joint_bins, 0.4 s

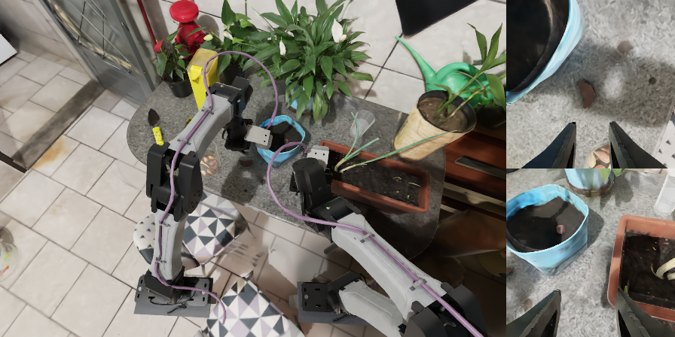R joints 29 69 39 -12 28 22, 331 -138 181, 81 -9 -58, -11 -99 1, 42. L joints -19 128 117 -74 13 80, 420 46 135, 1 -25 -97, -99 16 -5, 24. Camera -15 14 832, 46 1 -89, 4 -100 1

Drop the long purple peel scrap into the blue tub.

128 128 128 128 128 128 119 135 152 143 125 134 165 106
